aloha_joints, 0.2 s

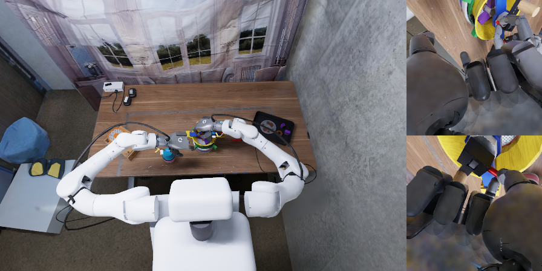R joints -28 -53 -42 -119 -33 15 37, 460 -4 185, 7 10 -99, -72 -69 -12, 2, tips -42 -161 225, -44 -169 227, -17 -148 130, 6 -146 128, 25 -145 122. L joints 25 81 40 -131 35 -41 -9, 345 73 234, 28 -8 -96, 38 -90 18, 50, tips -84 136 220, -84 197 220, -37 148 124, -17 150 123, 3 155 118. Camera -130 -5 1335, 46 -2 -89, -5 -100 -1
[0.439, 1.409, 0.702, -2.281, 0.612, -0.708, -0.154, 0.54, -0.084, 0.136, 0.220, -0.084, 0.197, 0.220, -0.037, 0.148, 0.124, -0.017, 0.150, 0.123, 0.003, 0.155, 0.118, -0.487, -0.932, -0.735, -2.074, -0.577, 0.267, 0.639, 0.02, -0.042, -0.161, 0.225, -0.044, -0.169, 0.227, -0.017, -0.148, 0.130, 0.006, -0.146, 0.128, 0.025, -0.145, 0.122]

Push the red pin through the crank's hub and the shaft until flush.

[0.439, 1.409, 0.702, -2.281, 0.612, -0.708, -0.154, 0.56, -0.084, 0.137, 0.220, -0.084, 0.197, 0.220, -0.037, 0.148, 0.124, -0.017, 0.150, 0.123, 0.003, 0.155, 0.118, -0.480, -0.935, -0.733, -2.059, -0.574, 0.278, 0.636, 0.00, -0.042, -0.161, 0.225, -0.044, -0.170, 0.227, -0.017, -0.148, 0.130, 0.006, -0.146, 0.128, 0.025, -0.145, 0.122]
